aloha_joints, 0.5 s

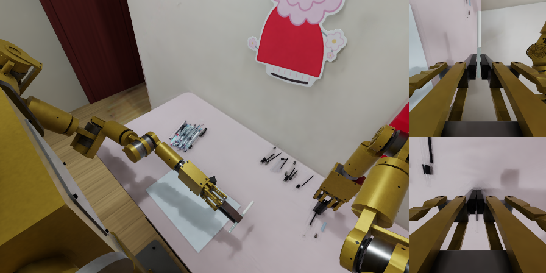R joints -24 66 73 -37 24 102 -1, 596 -374 18, -1 0 -100, 11 -99 0, 2. L joints 55 92 -24 -81 -38 23 -83, 325 -209 104, 11 -96 -24, 2 -24 97, 8. Camera 71 -339 764, 46 49 -74, 73 -69 0
[0.953, 1.607, -0.424, -1.412, -0.655, 0.404, -1.452, 0.09, -0.423, 1.148, 1.277, -0.643, 0.427, 1.773, -0.015, 0.02]

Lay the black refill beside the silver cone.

[0.969, 1.614, -0.435, -1.416, -0.630, 0.415, -1.460, 0.00, -0.428, 1.148, 1.277, -0.642, 0.427, 1.772, -0.015, 0.00]
